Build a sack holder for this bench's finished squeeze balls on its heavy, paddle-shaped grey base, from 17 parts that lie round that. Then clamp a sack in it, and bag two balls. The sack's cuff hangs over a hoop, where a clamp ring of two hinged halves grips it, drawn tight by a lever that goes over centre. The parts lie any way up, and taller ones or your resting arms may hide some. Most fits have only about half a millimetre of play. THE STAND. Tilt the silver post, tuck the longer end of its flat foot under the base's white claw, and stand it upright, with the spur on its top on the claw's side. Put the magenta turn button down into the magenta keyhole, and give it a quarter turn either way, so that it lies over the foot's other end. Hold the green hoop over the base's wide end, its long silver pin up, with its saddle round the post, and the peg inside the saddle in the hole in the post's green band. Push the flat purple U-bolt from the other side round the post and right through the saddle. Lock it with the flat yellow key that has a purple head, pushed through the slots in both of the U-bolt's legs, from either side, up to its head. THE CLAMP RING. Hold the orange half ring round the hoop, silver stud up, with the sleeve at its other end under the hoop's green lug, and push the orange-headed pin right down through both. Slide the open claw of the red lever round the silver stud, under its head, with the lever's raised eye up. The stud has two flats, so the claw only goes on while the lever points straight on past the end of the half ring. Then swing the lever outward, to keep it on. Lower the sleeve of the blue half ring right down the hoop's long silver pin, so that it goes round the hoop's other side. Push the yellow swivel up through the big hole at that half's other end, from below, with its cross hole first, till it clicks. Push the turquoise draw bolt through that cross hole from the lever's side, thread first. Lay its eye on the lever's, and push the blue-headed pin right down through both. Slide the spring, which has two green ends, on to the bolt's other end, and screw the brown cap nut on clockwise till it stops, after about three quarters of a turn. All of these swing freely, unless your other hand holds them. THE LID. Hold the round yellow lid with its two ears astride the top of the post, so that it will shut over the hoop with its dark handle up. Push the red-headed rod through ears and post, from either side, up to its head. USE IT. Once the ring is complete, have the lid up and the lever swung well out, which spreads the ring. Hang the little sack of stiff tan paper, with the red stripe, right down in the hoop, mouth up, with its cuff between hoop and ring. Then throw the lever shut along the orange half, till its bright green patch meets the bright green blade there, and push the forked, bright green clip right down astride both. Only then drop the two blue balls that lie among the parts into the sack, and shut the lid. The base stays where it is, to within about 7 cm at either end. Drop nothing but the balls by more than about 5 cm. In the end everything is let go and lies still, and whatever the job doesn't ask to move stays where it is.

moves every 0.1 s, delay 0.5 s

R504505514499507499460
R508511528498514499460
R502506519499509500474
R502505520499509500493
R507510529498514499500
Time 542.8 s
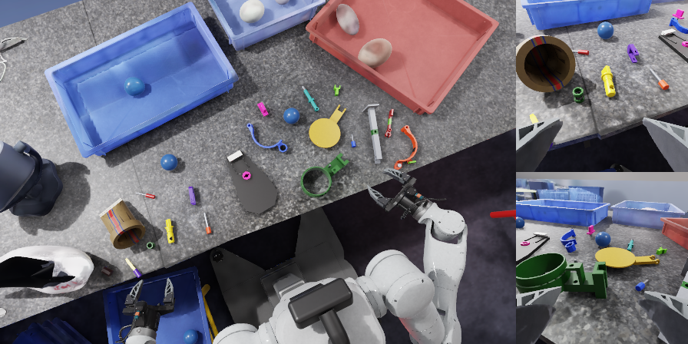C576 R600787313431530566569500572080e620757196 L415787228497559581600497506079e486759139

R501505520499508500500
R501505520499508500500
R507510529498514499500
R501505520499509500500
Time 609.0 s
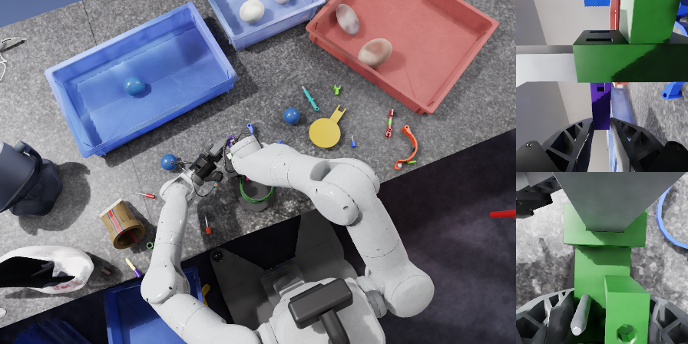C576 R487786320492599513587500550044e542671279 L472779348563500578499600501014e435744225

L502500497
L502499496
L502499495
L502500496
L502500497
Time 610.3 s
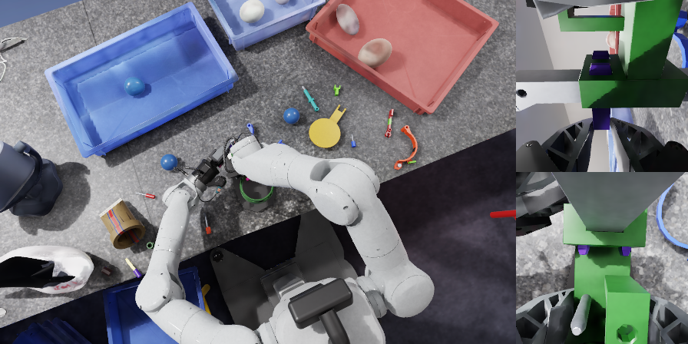C576 R487786320492599513587500550044e542671279 L474778343562500579499600501014e432744220

L502500497
L502500497
L501500498
hold
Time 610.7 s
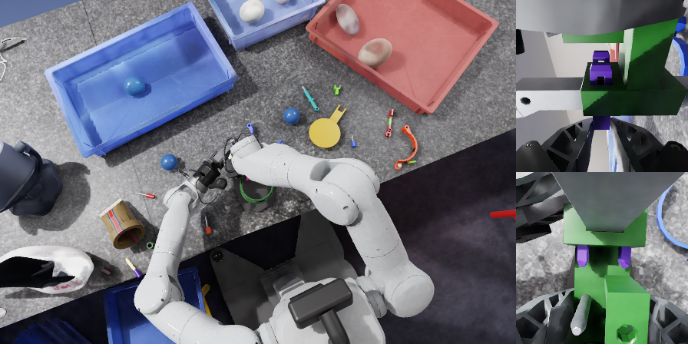C576 R487786320492599513587500550044e542671279 L475778341562500579499600501014e432744218

hold
hold
L501499500
L500499500
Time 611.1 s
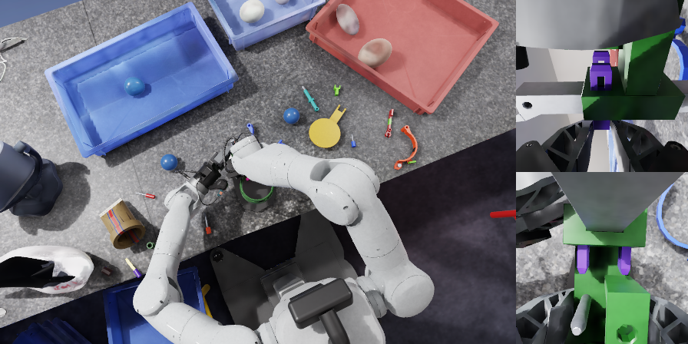C576 R487786319492599513587500550044e542671279 L475778341561500579499600501014e431744217

L500499500500500499514
L500499500500500499511
L500500501500500500508
hold
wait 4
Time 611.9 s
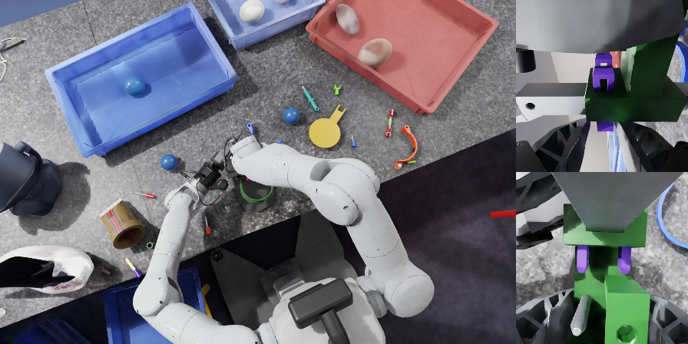C576 R487786319492599513587500550044e542671279 L476778340562499579500600501023e431744217

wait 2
L497500496
L495500493
L493500492
L495501492
L496501492
L497501493
L497501494
L497501494
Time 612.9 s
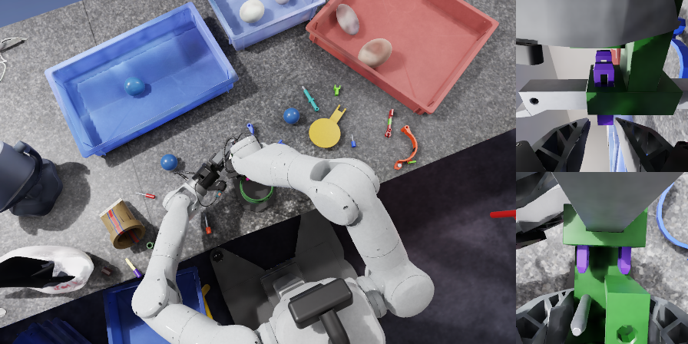C576 R487786319492599513587500550044e542671279 L474778339561499579499600501023e430744216

L497501495
L497501495
L498501495
L498501495
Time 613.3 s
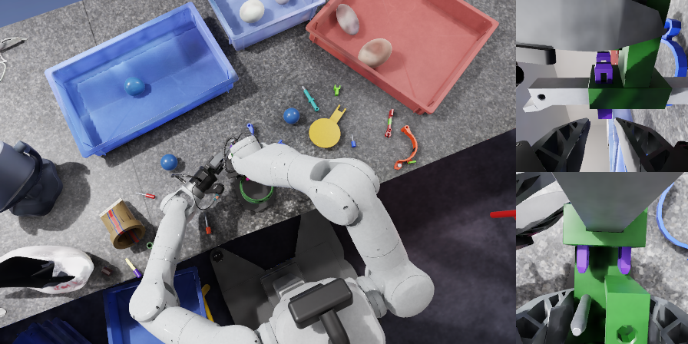C576 R487786319492599513587500550044e542671279 L472778336561499579499600501023e429743214

L498501496
L498501496
L498501495
L498501495
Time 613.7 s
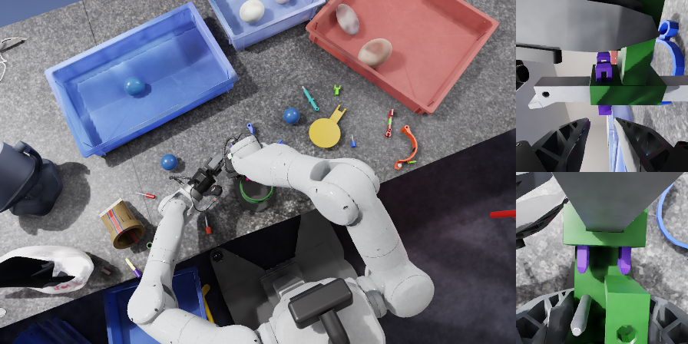C576 R487786319492599513587500550044e542671279 L471778335561499579499600501023e428743212

L498501496
L498501496
L498501495
L498501496
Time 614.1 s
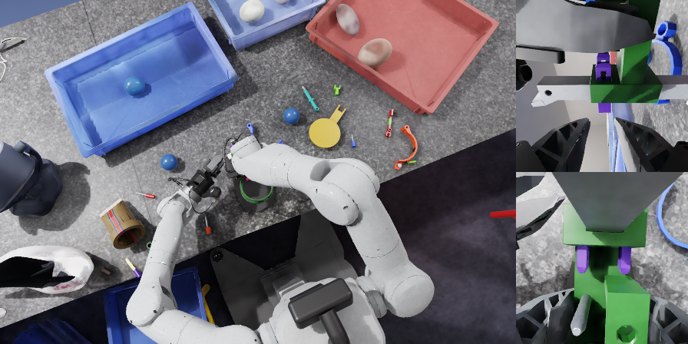C576 R487786319492599513587500550044e542671279 L470778334561499579499600501023e428742211

L499501498
L500500499
hold
hold
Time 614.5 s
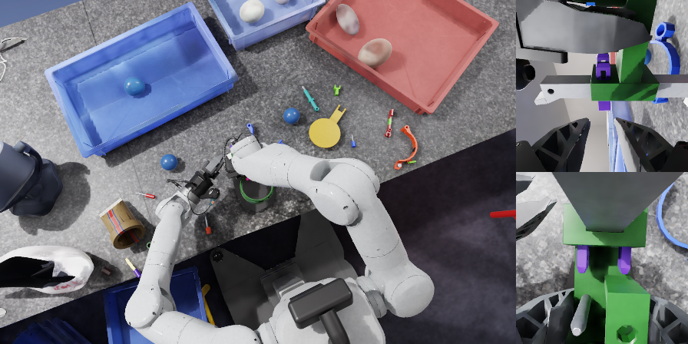C576 R487786319492599513587500550044e542671279 L469778332561499579499600501023e427742210

L499500498e499499498
L494500496499499499500e497496496
L486499492498497498500e494492492
L478498489496496497500e491487488
L472498485495495495500e489483484
L466498480494493494500e488479480
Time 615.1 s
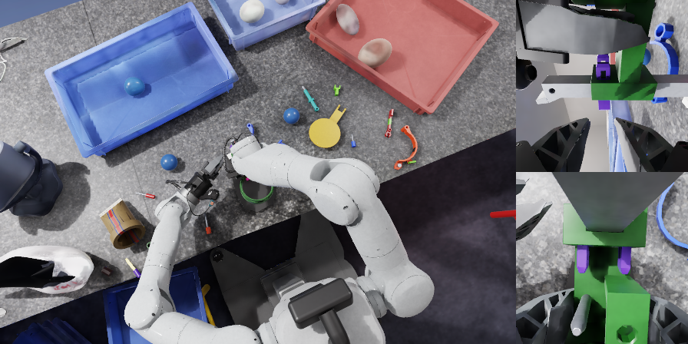C576 R487786319492599513587500550044e542671279 L469778332562499579499600501023e427742209

L460500475492491493500e487477475
L453500471491488491500e489475471
L448501466491486489500e491474467
L444502460491483488500e493474463
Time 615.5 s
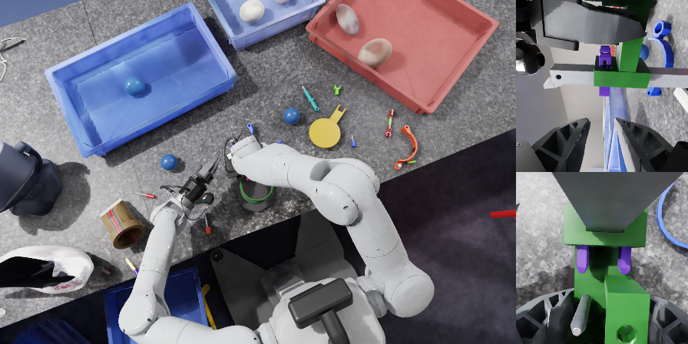C576 R487786319492599513587500550044e542671279 L460778327557500582505600496023e423737204

L441503454491480485500e497475459
L439505448492477483500e501477457
L440508442492475481500e505479455
L443511436493473479500e510483453
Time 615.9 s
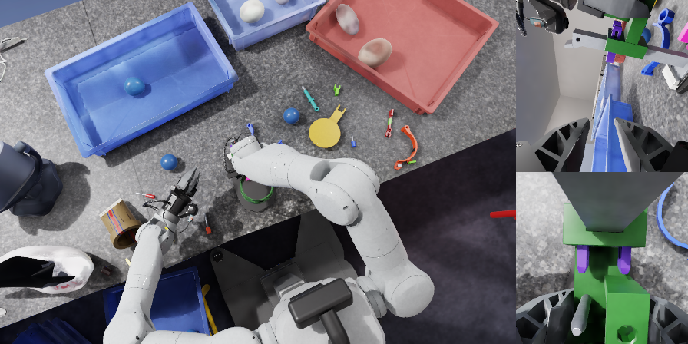C576 R487786319492599513587500550044e542671279 L440778316542504591521597486023e419727192

L448515431495471477500e514487453
L456520427497470475500e518490455
L467524425498470475500e521494456
L478526427500470474500e525500457
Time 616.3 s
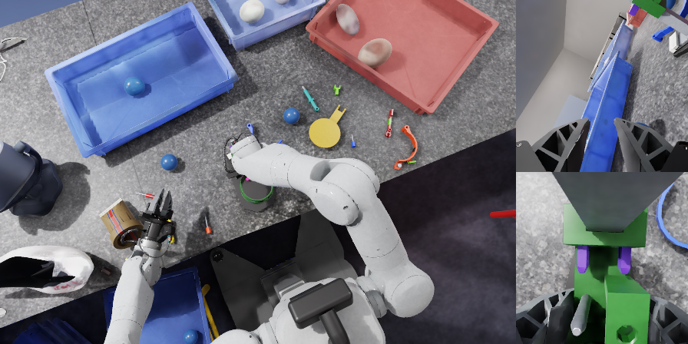C576 R487786319492599513587500550044e542671279 L417779298516508598546588486023e419719177

L489529431502471473500e527504461
L499531436503472474500e527506465
L509532443504474475500e527508470
L517531452504477477500e526510474
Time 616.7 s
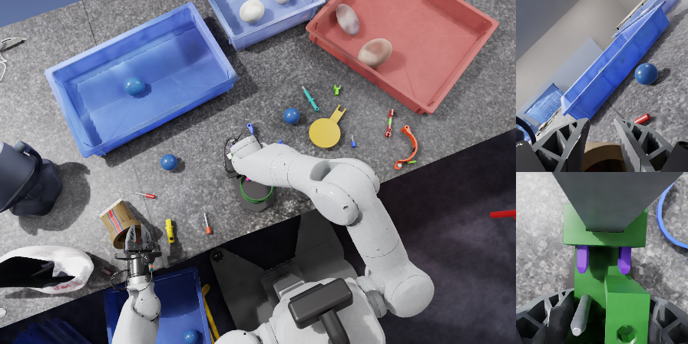C576 R487786319492599513587500550044e542671279 L396786269477515596575566508023e425713159

L521528461505480479500e525510479
L522525471505482481500e521510483
L521520479504486484500e517509488
L517514487503491489500e513506491
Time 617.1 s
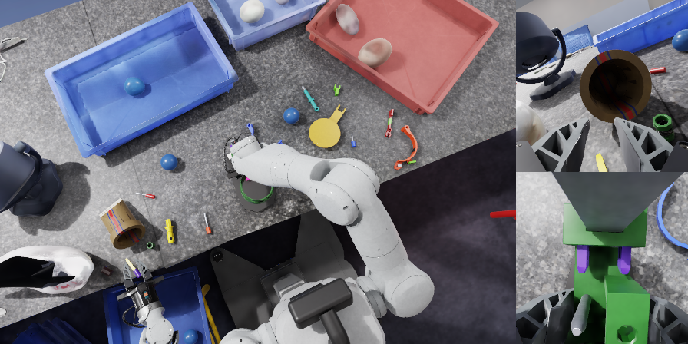C576 R487786319492599513587500550044e542671279 L391800237444530577583530548023e437715142

L511508493501495494500e508504495
L505503498501498497500e503502498
hold
hold
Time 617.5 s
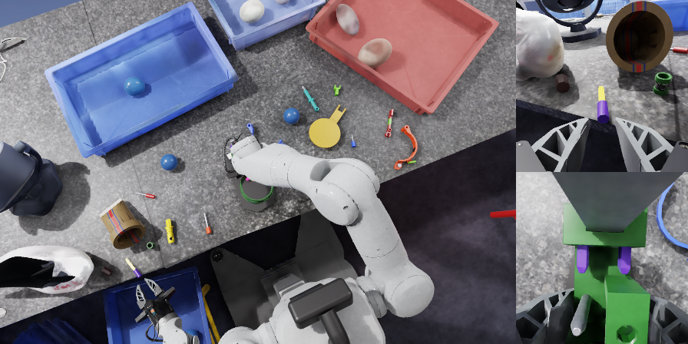C576 R487786319492599513587500550044e542671279 L399810223436543564572505570023e445718135

hold
hold
L495499504497500497500
L491497507494501495500
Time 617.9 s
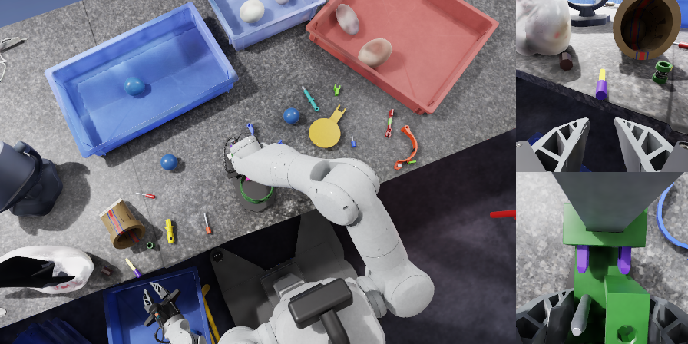C576 R487786319492599513587500550044e542671279 L402812222436545562569500572023e448719133

L490493511495502495500
L494495507497501497500
L494497507498501498500
L494500506497501497500
L492498508497501498500
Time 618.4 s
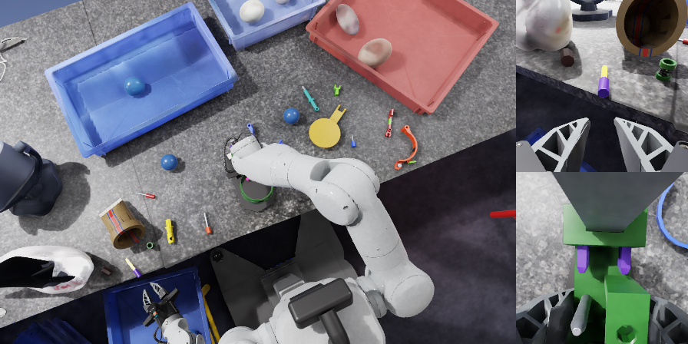C576 R487786319492599513587500550044e542671279 L401813222437550560569500573023e447719133

L492499507497501498500
L494499505
L495501504499501499500
L496503504
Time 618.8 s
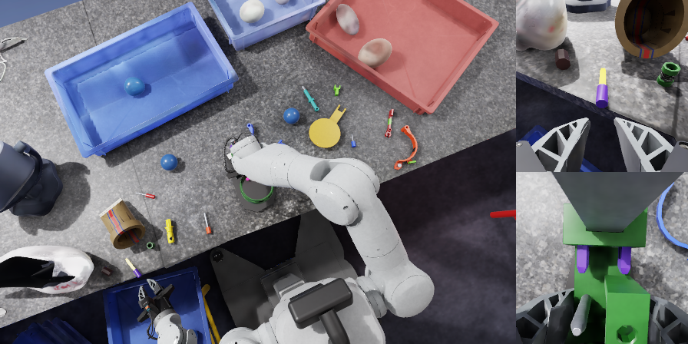C576 R487786319492599513587500550044e542671279 L398812225441557558570499572023e445716134

L495502505
L496503504
L497504503
L497503503
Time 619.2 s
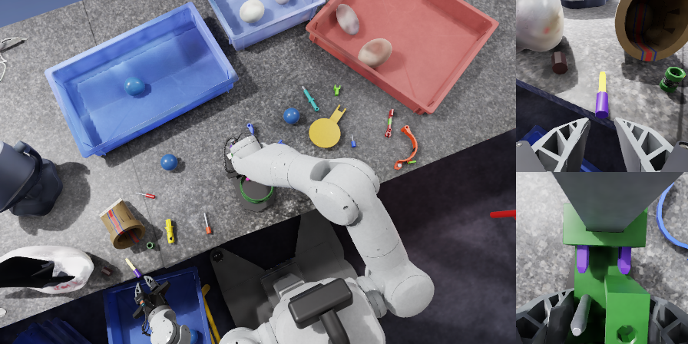C576 R487786319492599513587500550044e542671279 L396812227443560557570500571023e444716135

L497502503
L497502503
L498501502
L498502502
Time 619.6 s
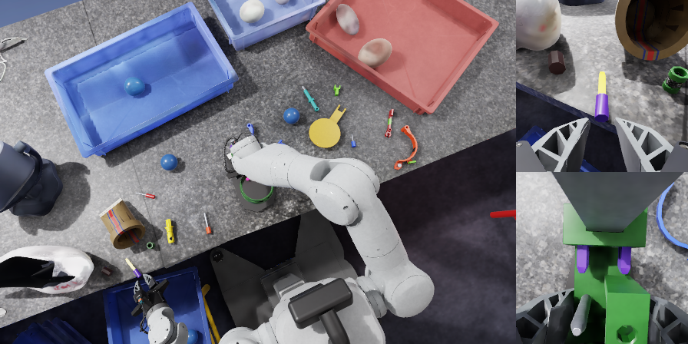C576 R487786319492599513587500550044e542671279 L394813228444560557571499571023e442717137

L497502502
L497502502
L497502502
L497502503
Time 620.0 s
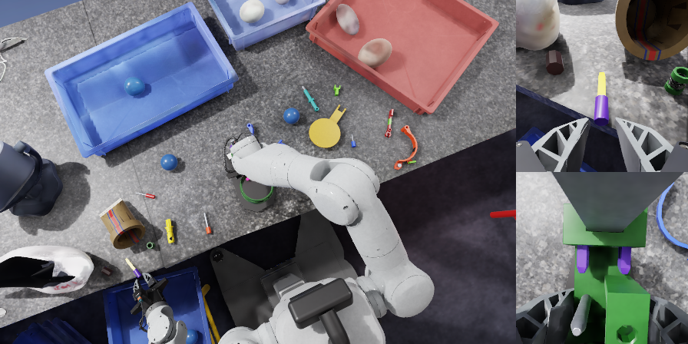C576 R487786319492599513587500550044e542671279 L394814229444560557571499571023e441717138

L497502503
L498502503
L498502502
L499501501500500500476
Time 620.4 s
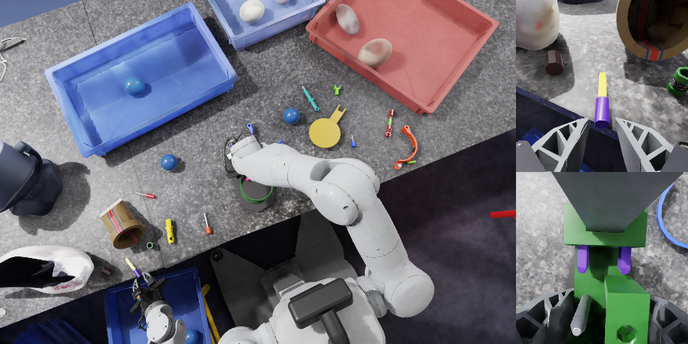C576 R487786319492599513587500550044e542671279 L393815230444560557571500571023e440718139

L499501501500500500476
L499500501500500500486
L500500500500500500486
L500500500500500500486
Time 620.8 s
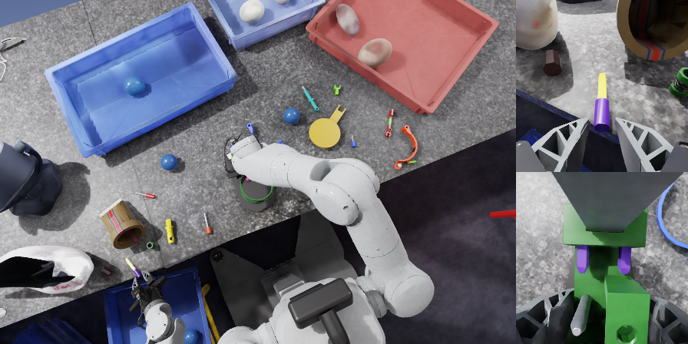C576 R487786319492599513587500550044e542671279 L392816231444560557571499571023e438718140

hold
hold
hold
hold
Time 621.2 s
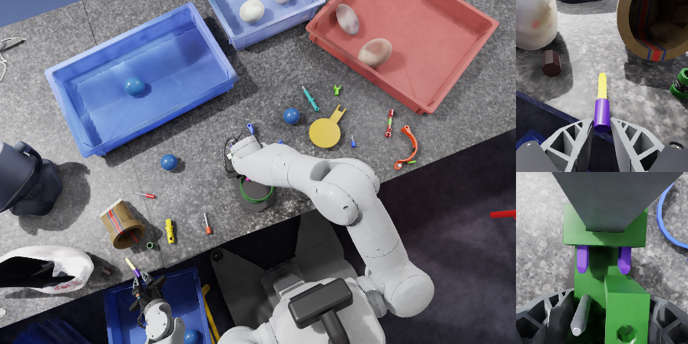C576 R487786319492599513587500550044e542671279 L392816231444560557571499571015e439718140

L500494500
L500488500
L500485501
L500484501
L500484501
L500484501
L500485501
L500485500
L501485500
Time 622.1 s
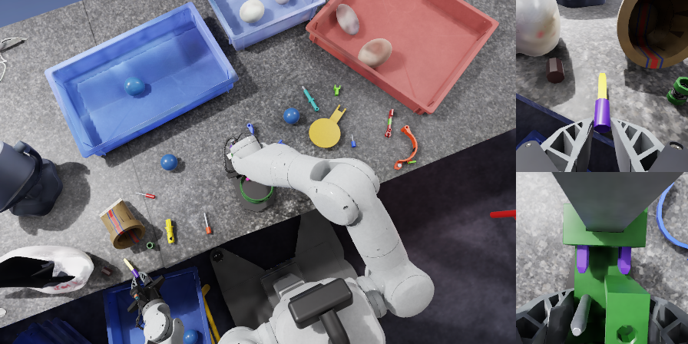C576 R487786319492599513587500550044e542671279 L392811231444560556570499571015e441717137

L501485501
L500484501
L500484501
L500484500
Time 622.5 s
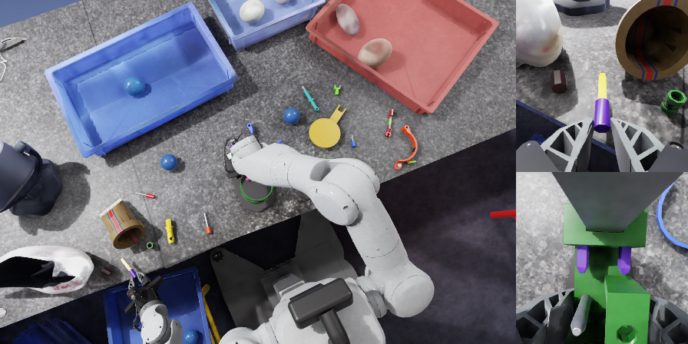C576 R487786319492599513587500550044e542671279 L391805231444560556570499571015e445716134

L500485500
L500485500
L500485501
L501485501
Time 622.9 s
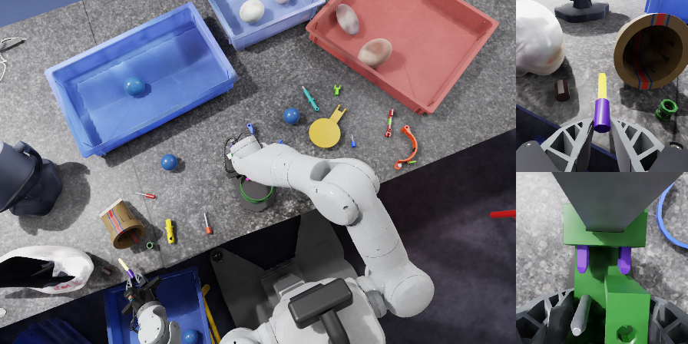C576 R487786319492599513587500550044e542671279 L392799231444560556570500571015e448715132

L501485501
L500484501
L500484501
L500485500
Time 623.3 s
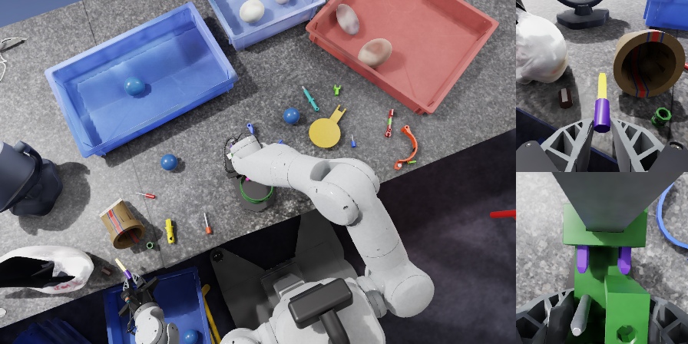C576 R487786319492599513587500550044e542671279 L391793231444560556570499571015e452713129

L500485500
L500485500
L500484501
L500484501
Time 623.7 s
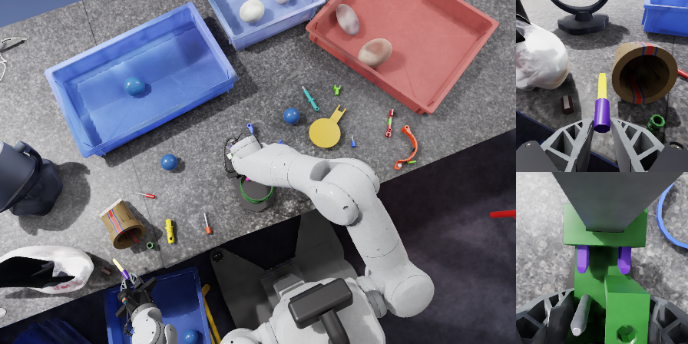C576 R487786319492599513587500550044e542671279 L391787231444560556570499571015e454712128

L500484501
L500485500
L500485500
L500491501
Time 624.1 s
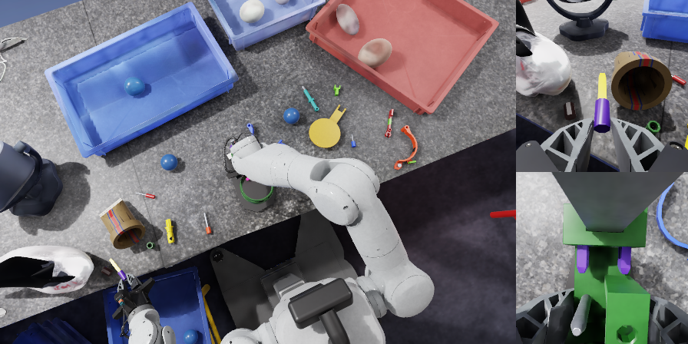C576 R487786319492599513587500550044e542671279 L392781231444560556570499571015e457712126

L501497501
hold
hold
L500500502e498500501
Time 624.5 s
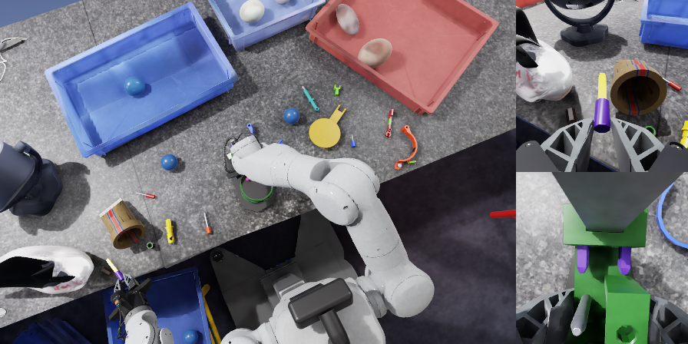C576 R487786319492599513587500550044e542671279 L391775231444560556570499571015e459711125

L499501509501503500490e492500504
L499501521502508500490e484500508
L497502529503511500490e476500512
L497502539504514500490e470501517
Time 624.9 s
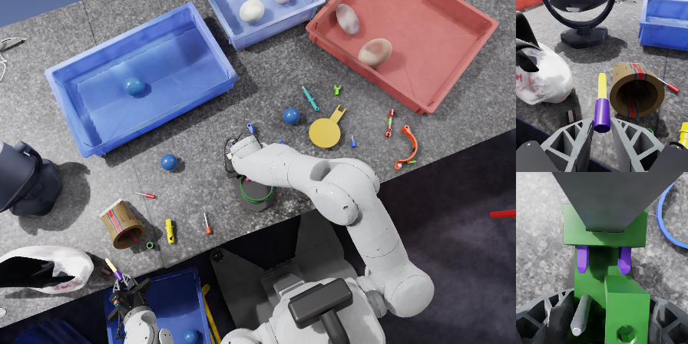C576 R487786319492599513587500550044e542671279 L392774231444560557571499571015e459711125

L499502546504517501490e465501523
L504502553504519501490e462501528
L509502558505522501490e460501534
L515501562505525501490e460502540
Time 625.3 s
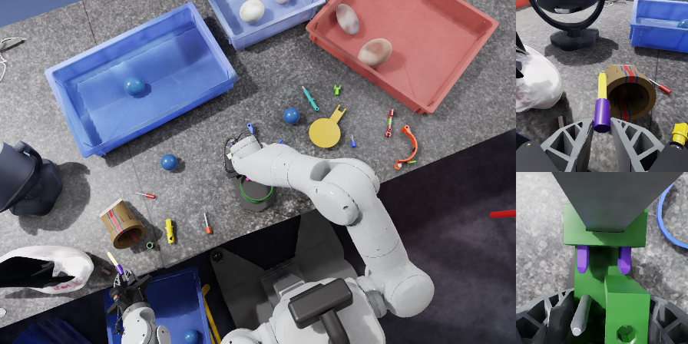C576 R487786319492599513587500550044e542671279 L392775239450558564577497563015e453711129

L522503563504526501490e462502546
L529502563504528501490e464502551
L536502561504529502490e469502555
L542502557503530502490e474503558
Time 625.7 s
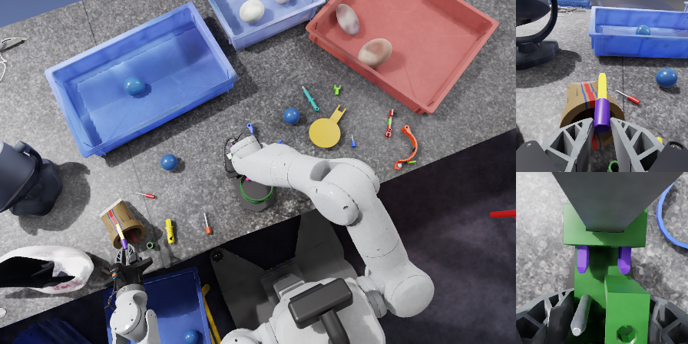C576 R487786319492599513587500550044e542671279 L394775258467554578590494542015e441711138

L549503552502531502490e479504560
L550502546502530502490e485502562
L552503538502530503490e491501561
L551504531501529503490e496502558
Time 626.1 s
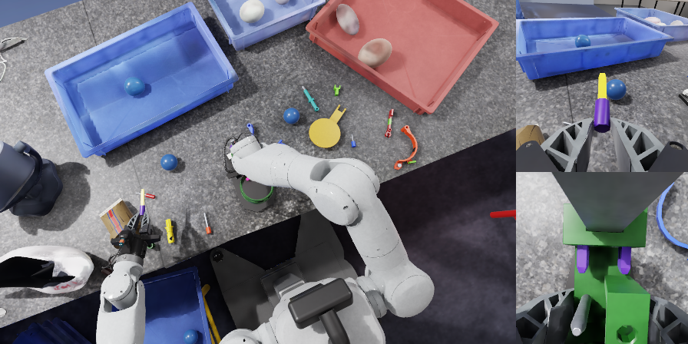C576 R487786319492599513587500550044e542671279 L408775288506547588600494497015e425712160

L549505524500527503490e501503554
L546504519500525503490e504503549
L541505513500522503490e507502543
L534504510500518503490e508501536
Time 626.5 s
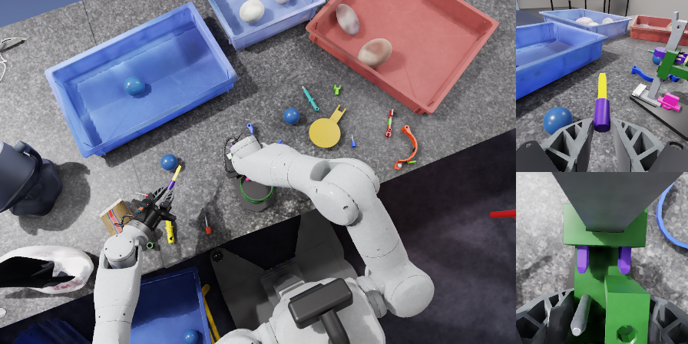C576 R487786319492599513587500550044e542671279 L431777307544545578588496452015e418714185

L526504506499515503490e508501529
L519502504500511502490e506501521
L510501503500506501490e504501511
L503502500e501500504
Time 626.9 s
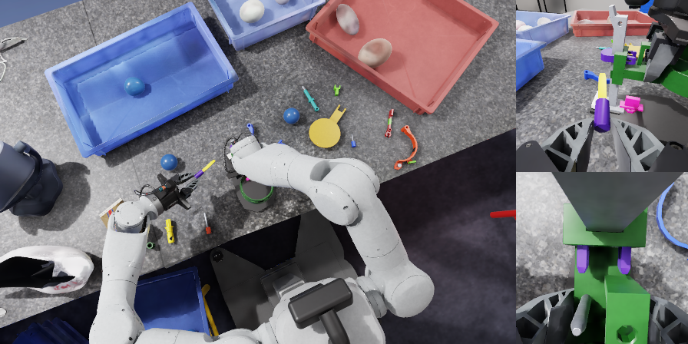C576 R487786319492599513587500550044e542671279 L449778314566547559567499426015e418714203

hold
hold
hold
hold
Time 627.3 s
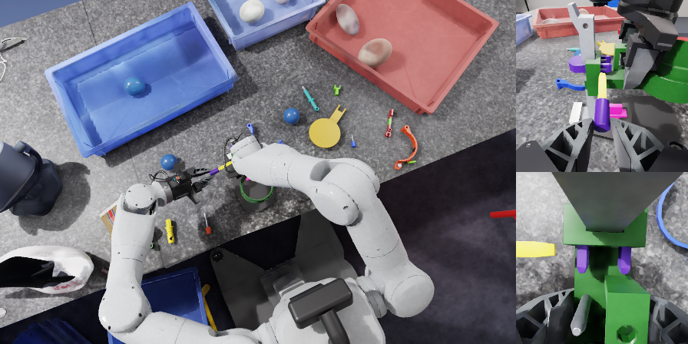C576 R487786319492599513587500550044e542671279 L460779316575549544550500414015e421715214

L502499502
L503499503
L503499503
L503500503
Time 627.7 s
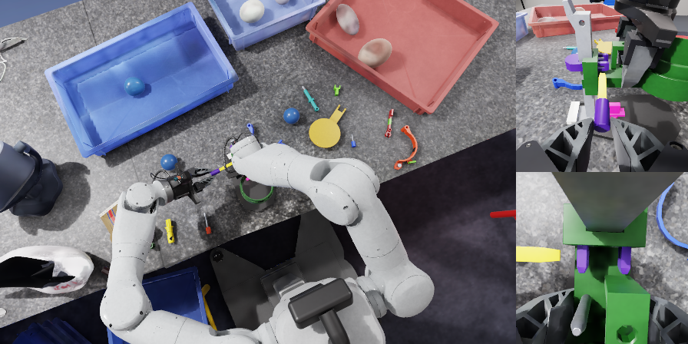C576 R487786319492599513587500550044e542671279 L460780316575550543550500413015e421715215

L503500503
L502500501
L500499500
hold
hold
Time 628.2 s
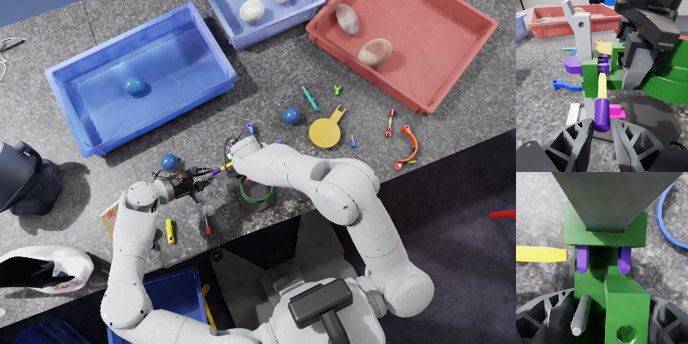C576 R487786319492599513587500550044e542671279 L461780316575550543550500413015e421715216

L500500501
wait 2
L501500501
L502500501
L502500501
L502500501
L502500501
L503500502
L503500502
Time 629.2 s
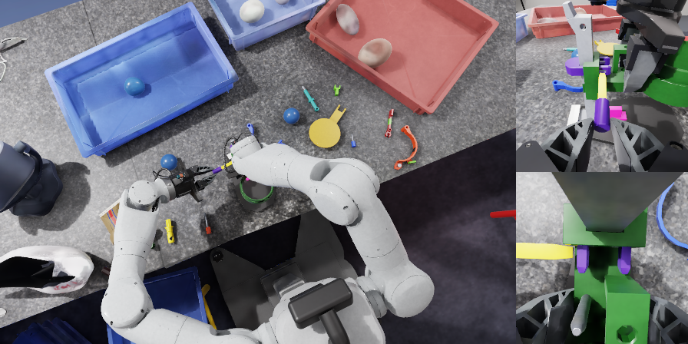C576 R487786319492599513587500550044e542671279 L461779317575550543550500413015e421715216

L503500502
L503500502
L504500502
L504500503
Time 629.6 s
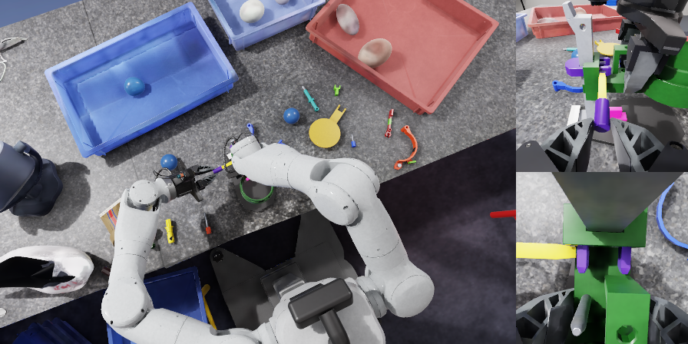C576 R487786319492599513587500550044e542671279 L462779318575550543550500413015e422715217

L502500502
hold
hold
hold
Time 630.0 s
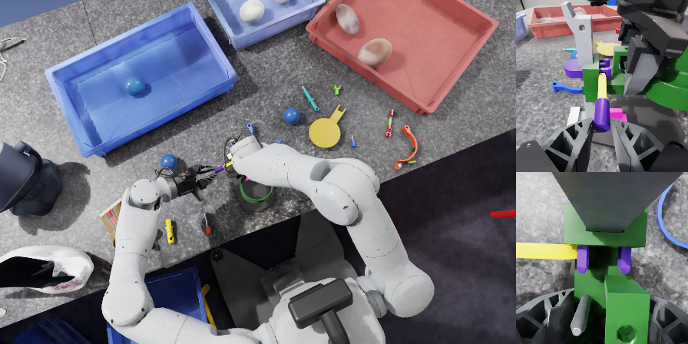C576 R487786320492599513587500550044e542671279 L463780318575550543550500413015e422715217

L503500502
L506500504
L508500505
L508500504
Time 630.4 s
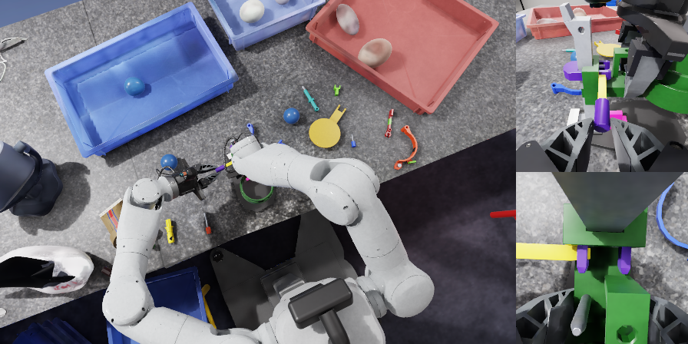C576 R487786320492599513587500550044e542671279 L464779319575550543550500413015e422715218

L505500503
L505500503
L506500503
L505500503
L505500503
L505500503
